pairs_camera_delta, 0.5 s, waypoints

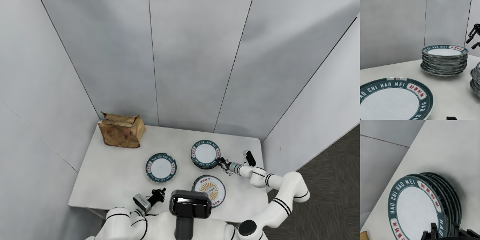R 236 259 1329, -42 -2 91, 47 85 24, 27. L -94 417 1303, 60 -41 69, 76 55 -34, 0. Camera 1387, 2 -54 -84

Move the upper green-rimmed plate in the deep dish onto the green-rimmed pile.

R: position x=+23 y=+4 z=-26 rotation rx=+2.6 ry=-1.6 rz=+1.7 grip=+9
